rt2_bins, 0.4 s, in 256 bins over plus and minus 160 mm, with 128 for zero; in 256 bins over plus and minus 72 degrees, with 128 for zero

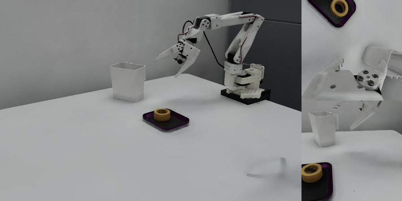R 204 -79 102, 46 -17 -87, 63 -63 46, 62. Camera 738 603 340, -52 -77 -35, -83 56 0

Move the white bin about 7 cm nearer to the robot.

0 148 102 143 134 131 110 179
